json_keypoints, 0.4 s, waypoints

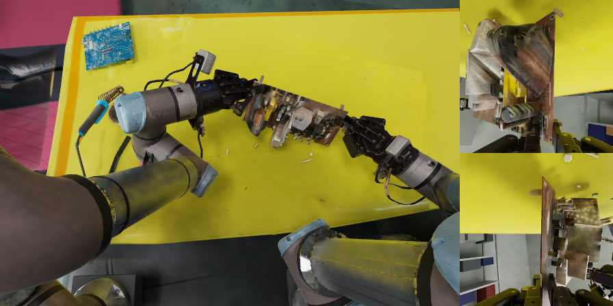R 442 -332 161, 70 69 -16, -68 72 15, 12. L 526 -118 184, 38 -87 -32, 88 44 -15, 17. Camera 199 -37 748, 27 -3 -96, -3 -100 2
{"right": {"points": [357.8, -415.2, 180.3, 452.9, -343.5, 159.0, 431.5, -320.7, 163.6]}, "left": {"points": [481.0, -13.9, 222.2, 542.8, -109.9, 180.8, 510.0, -126.3, 186.6]}}

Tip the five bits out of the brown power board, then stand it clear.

{"right": {"points": [448.9, -442.9, 184.2, 520.5, -361.5, 131.7, 510.9, -348.2, 143.1]}, "left": {"points": [582.1, -47.8, 225.0, 606.3, -138.6, 149.6, 592.0, -148.5, 159.6]}}
